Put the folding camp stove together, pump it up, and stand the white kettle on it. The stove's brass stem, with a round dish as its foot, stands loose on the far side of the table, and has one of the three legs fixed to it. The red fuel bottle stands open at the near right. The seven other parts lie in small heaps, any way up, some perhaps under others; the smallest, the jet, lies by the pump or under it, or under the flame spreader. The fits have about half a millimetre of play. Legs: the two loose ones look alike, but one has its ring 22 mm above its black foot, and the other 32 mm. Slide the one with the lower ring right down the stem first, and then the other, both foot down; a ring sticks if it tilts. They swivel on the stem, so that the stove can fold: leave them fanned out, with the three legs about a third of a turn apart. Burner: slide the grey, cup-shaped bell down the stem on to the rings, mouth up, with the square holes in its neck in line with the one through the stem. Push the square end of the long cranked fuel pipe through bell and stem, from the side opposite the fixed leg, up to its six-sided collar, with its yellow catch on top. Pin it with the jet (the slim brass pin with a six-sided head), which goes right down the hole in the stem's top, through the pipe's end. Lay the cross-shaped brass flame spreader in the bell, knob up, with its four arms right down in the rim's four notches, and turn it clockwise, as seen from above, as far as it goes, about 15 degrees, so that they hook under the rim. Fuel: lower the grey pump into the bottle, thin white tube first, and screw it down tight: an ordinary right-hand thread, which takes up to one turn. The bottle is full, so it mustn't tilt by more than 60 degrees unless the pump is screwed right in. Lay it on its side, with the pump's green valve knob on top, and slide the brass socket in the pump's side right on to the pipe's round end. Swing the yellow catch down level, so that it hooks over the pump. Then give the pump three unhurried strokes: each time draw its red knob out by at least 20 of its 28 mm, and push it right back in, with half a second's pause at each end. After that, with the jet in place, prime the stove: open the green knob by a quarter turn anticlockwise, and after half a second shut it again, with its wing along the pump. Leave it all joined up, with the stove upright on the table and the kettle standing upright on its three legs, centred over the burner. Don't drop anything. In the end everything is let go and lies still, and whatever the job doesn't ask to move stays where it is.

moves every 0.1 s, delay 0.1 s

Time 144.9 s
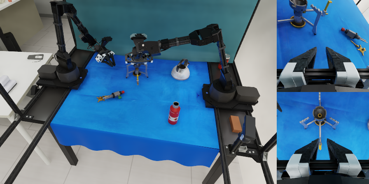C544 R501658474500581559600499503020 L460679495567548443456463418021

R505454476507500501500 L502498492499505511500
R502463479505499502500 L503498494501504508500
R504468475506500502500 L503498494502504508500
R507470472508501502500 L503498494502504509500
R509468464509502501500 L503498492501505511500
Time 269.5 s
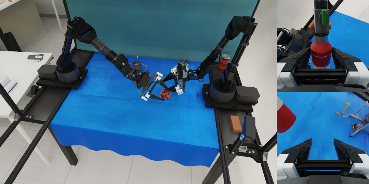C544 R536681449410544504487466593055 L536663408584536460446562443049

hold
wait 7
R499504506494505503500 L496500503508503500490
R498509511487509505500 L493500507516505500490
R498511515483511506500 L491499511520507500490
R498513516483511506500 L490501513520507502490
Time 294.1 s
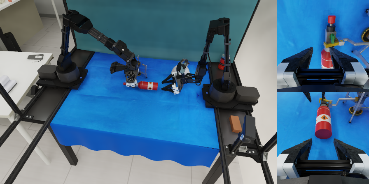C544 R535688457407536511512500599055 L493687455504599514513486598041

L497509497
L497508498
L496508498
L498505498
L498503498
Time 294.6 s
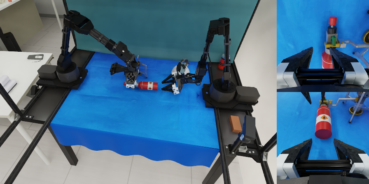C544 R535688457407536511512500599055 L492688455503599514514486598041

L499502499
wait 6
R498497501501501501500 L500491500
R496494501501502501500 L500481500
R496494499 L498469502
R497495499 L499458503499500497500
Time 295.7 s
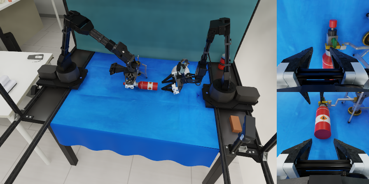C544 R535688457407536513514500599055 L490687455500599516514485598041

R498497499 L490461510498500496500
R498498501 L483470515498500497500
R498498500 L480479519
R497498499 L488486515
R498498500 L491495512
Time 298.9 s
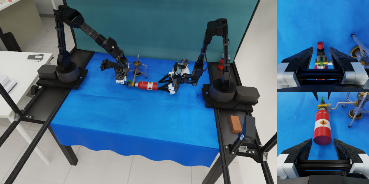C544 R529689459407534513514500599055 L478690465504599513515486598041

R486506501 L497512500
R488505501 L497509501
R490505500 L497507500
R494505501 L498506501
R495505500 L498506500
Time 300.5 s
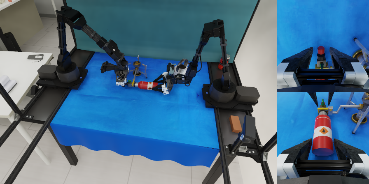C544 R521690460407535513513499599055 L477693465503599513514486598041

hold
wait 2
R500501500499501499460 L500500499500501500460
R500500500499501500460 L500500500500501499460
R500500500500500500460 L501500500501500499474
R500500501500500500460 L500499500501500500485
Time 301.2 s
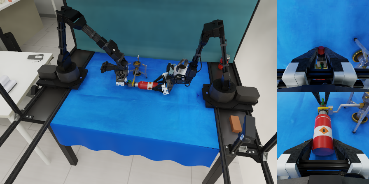C544 R521691459407535513514500599050 L477693465502599514514486598015

R500500501500500500460 L500500500500501500485
L500500500500501500485
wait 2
L496500500
L493500501
L490500501
L487500502
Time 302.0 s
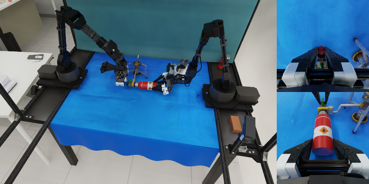C544 R521691459407535513514500599050 L476693465503599514514486598015

L488500501
L489500502
L490500500
L490499501
L490500501
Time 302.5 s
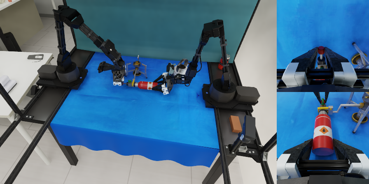C544 R521691459407535513514500599050 L472693466503599514514486598015

L491500501
L494499500
L495500500
L496500500
L497500500
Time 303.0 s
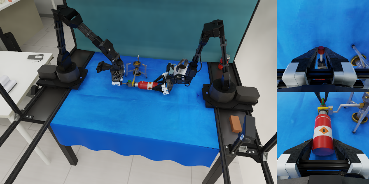C544 R521691459407535513514500599050 L471693466503599514514486598015

L497500500
L497500500
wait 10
L504500499
L507499498
L509500498
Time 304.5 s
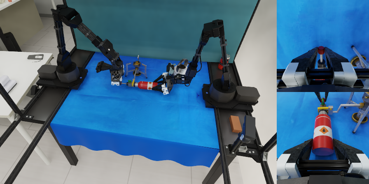C544 R521691460407535513514500599050 L470693466502599514514486598015

L513499498
L515500498
L515501497
L515500497
L515500498
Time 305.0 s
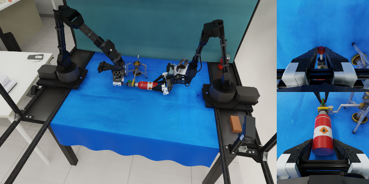C544 R521691459407535513514500599050 L473693465502599514514485598015

L512500499
L512499499
L514499499
L512500499
L510500499
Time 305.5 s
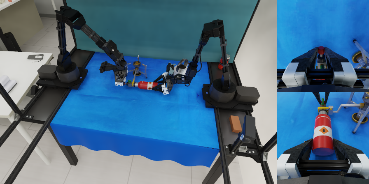C544 R521691459407535513514500599050 L476693465502599515514485598015

L508499499
L508499500
L507499500
L506499500
L504499500
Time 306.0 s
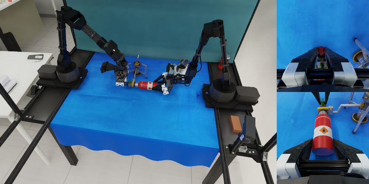C544 R521691459407535513514500599050 L477693465502599514514486598015

L503499499
L503499500
L502500500
L503499500
L503500500
L502500500
L503499500
L502500499
L499500500
L496500501
L494500501
L491499501
L488499502
L485500502
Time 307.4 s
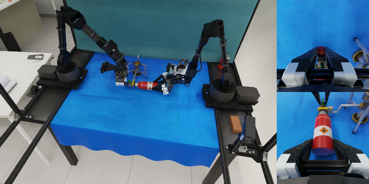C544 R521690459407535513514500599050 L476693465503599513515486598015

L486499502
L485499502
L487499501
L487499501
L486499502
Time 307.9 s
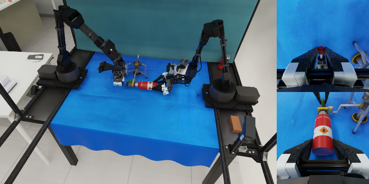C544 R521690459407535513514500599050 L473693466504599513515486598015

L488499501
L491499501
L493499500
L493499500
L492499500
L492500501
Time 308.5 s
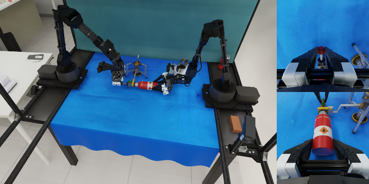C544 R521690460407535513514500599050 L472693466504599513515486598015

L494500500
L496500500
L498500500
hold
hold
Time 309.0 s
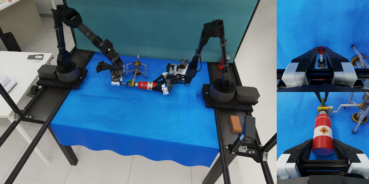C544 R521691460407535513514500599050 L470693466503599514515486598015

L502500499
L506500499
L509500499
L512500498
L514501498
L515501498
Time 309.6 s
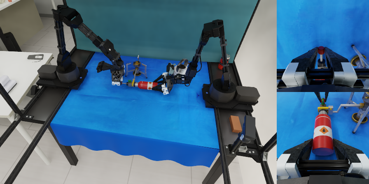C544 R521691460407535513514500599050 L472693466502599514514486598015

L515501498
L515501498
L513500499
L513500498
L513501498
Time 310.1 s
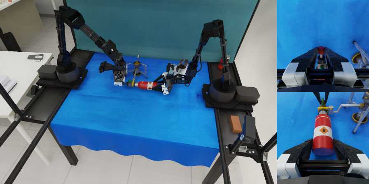C544 R521691459407535513513500599050 L475693465502599514514485598015

L512500499
L510500499
L508500500
L508500500
L508500500
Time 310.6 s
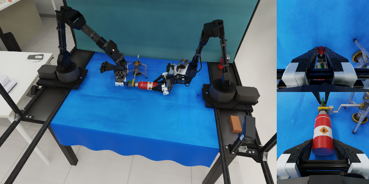C544 R521691459407535513513500599050 L476693465502599514514485598015

L506501500
L504500500
L503499501
L503500500
L502500500
L503500500
L503500500
L503500500
L503500500
L499500500
L496500501
L494500501
L491500502
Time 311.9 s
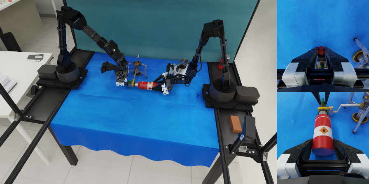C544 R521691459407535513514500599050 L477693465502599514514486598015

L488500502
L485499502
L485499502
L484500502
L488499501
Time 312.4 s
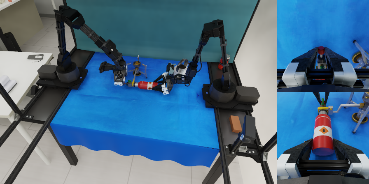C544 R521691460407535513514500599050 L474693465504599513515486598015

L487500501
L486500501
L488499501
L491499501
L492500501
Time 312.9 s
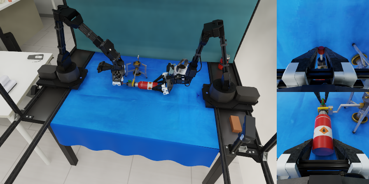C544 R521691460407535513514500599050 L472693466504599513515486598015

L492500500
L492500500
L492500501
L494500500
L497500500
L497501499
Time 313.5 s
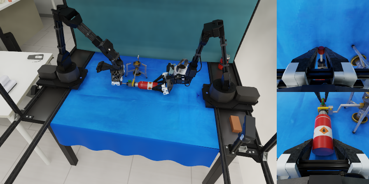C544 R521691460407535513514500599050 L471693466503599514514486598015

hold
L502500500
L506500499
L509501499
L511501498
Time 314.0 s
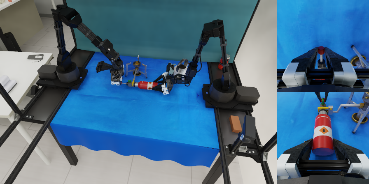C544 R521691460407535513514500599050 L470693466502599514514486598015

L514500498
L515500498
L515501498
L515500498
L512500498
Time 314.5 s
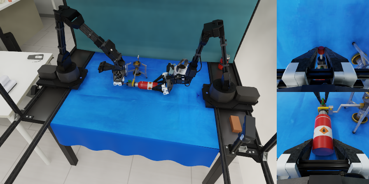C544 R521691459407535513514500599050 L474693465502599514514485598015

L512500499
L514501499
L512501499
L510500499
L508501500
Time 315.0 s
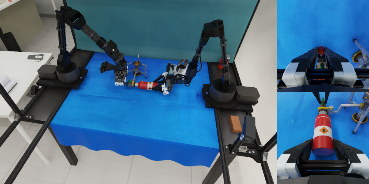C544 R521691459407535513513500599050 L476693465502599515514485598015

L507501500
L506501500
L505500500
L504500501
L503500500
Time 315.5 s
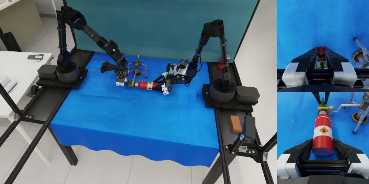C544 R521691459407535513514500599050 L477693465502599514514486598015

L503500500
L504500500
L503499500
L503499500
L503500500
L503499500
L503500500
L502500500500500499514
L502500500500500499511
L502500500500500499509
L497501500
L498501501
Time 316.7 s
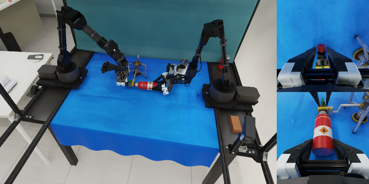C544 R521691459407535513514500599050 L478693465504599514514486598025

L497501501
L497492501
L498483501
L500475500
L502470499
L502470499
L502470499
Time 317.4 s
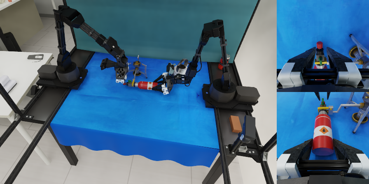C544 R521691459407535513514500599050 L477685465501599515514485598025

L502479499499478495500
L502487499498456492500
L502493499498443490500
L503494499498441490500
L503494499498441490500
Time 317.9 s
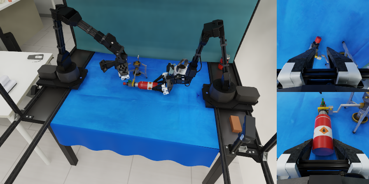C544 R521691459407535513514500599050 L477681465501599515451488586025

L502494499498441490500
L503494498499441490500
L503495498498440490500
L503495498498441490500
L503496498498441490500
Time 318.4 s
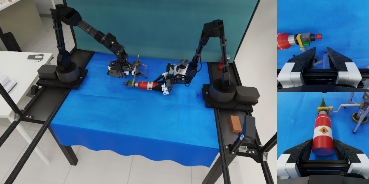C544 R521691459407535513514500599050 L477681465501599515400500508025

L503496498499441490500
L503496498499441490500
L503497498499441490500
L503496498498441490500
L503496497498441490500
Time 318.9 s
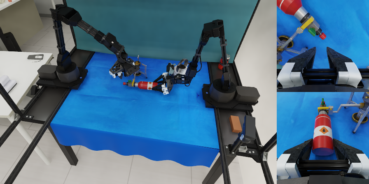C544 R521691459407535513514500599050 L477681465501599515438512422025

L504496498498441490500
L511496497496463494500
L516496497494485497500
L518498496493497499500
L513498497495499499500
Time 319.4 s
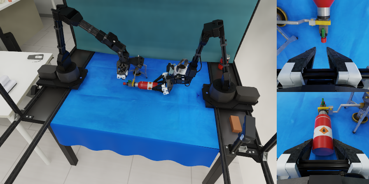C544 R521691459407535513514500599050 L480680465500600510486510402025

L511498497496500499500
L511498497496500499500
L511498497496500499500
L512497498496500499500
L511498497496500499500
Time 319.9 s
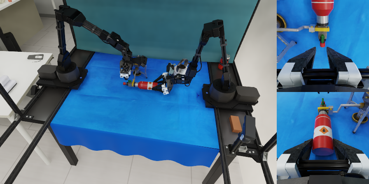C544 R521691459407535513514500599050 L484680464500600504486504401025

L511498497496500499500
L508497498
L505498499
L504497499
L503498499
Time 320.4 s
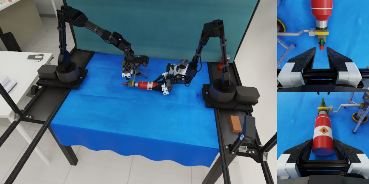C544 R521691459407535513514500599050 L486680463499600501486501401025

L503497499
L504497499
L503497499
L502498499
hold
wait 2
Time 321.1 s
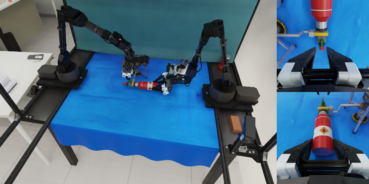C544 R521691459407535513514500599050 L487680463501600501486501401025

hold
L501503500
L502506499
L502509500
L501511500
L500510500
L499510500
L499511500
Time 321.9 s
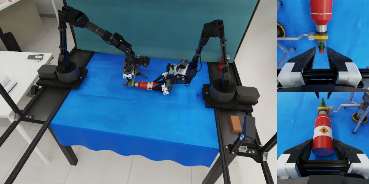C544 R521691459407535513514500599050 L488683463502600501486501401025

L497511500
L497508500
L496506501
L496505500
L496505500
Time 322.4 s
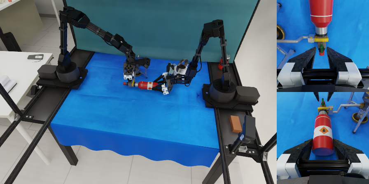C544 R521691459407535513514500599050 L489684463502600500486501401025

L496504501
L495505501
L496504500
L497503500
L498502500
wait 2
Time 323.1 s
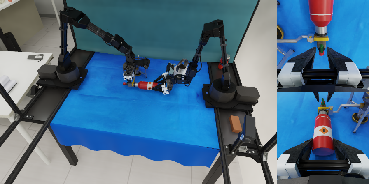C544 R521691459407535513514500599050 L488685463501600501486501401025

hold
hold
L500500500500501501474
L500500500500501501474
L501500500500500500487
L502499500500500499495
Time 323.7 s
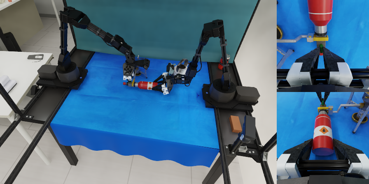C544 R521691460407535513514500599050 L487686463500600500486500401005

L501499500500500500495
L501499500500500500495
hold
L502499500
L501499500
L502498500
hold
L501500500500481499495
L501499500500463499495
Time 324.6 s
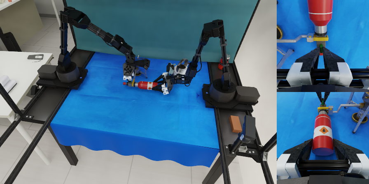C544 R521691460407535513514500599050 L487685463500600501492501400005

L501499500500453499495
L501499499499451499495
L501499499499450499495
L501498499500450499495
L501499499500450499495
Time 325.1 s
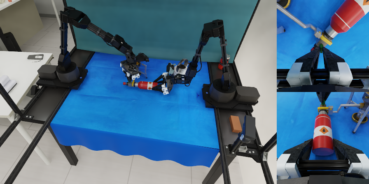C544 R521691460407535513514500599050 L487685463499600500566501425005

L502498499500451499495
L502499498499451499495
L501499499500451499495
L501499499500469499495
L501499499500487498495
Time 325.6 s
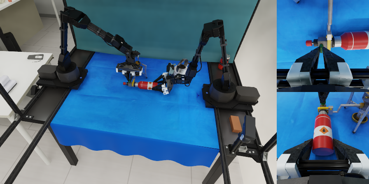C544 R521691460407535513514500599050 L487685464499600500599501488005

L502499499500497498495
L502499498
L501499498
L502499498
L502499498
L501499497
L502499498
L502499498
L502499498499517498495
L502498498499534498495
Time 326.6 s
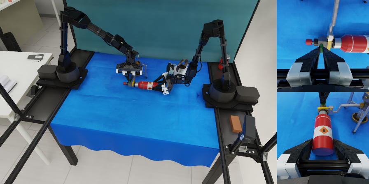C544 R521691459407535513514500599050 L487685464499600500599501483005

L502499499500544498495
L502499498500545498495
L501499499500546498495
L501499499500546499495
L501499498500547499495
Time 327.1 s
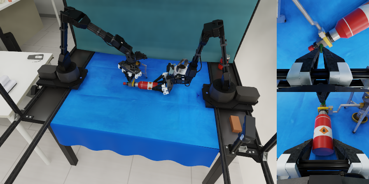C544 R521691460407535513514500599050 L487685463499600500562501422005

L501499499500547499495
L501499499500547499495
L501498499500546499495
L500499499500532499495
L501499499500519499495
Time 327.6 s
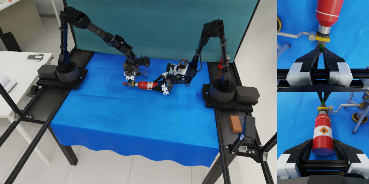C544 R521691460407535513514500599050 L487685463500600500497500400005

L501499500501512499495
L501499499501510499495
L500499500500507499495
L501498500500504499495
hold
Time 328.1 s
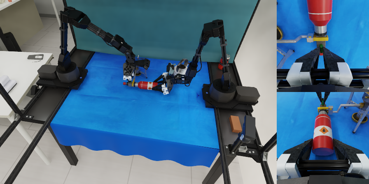C544 R521691460407535513514500599050 L487686463500600500484500401005

hold
R500500500500500500514 L500499499500501500525
R500500500500500500507 L501499499500501499525
R500500499500500500506 L501498500500500499519
hold
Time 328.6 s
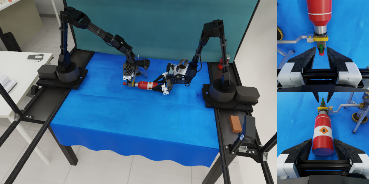C544 R521691460407535513514500599055 L488686463500600500483500401029

hold
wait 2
R507494499 L500493499
R513489497 L500486499
R518483497 L500481499
R520482498 L501479499
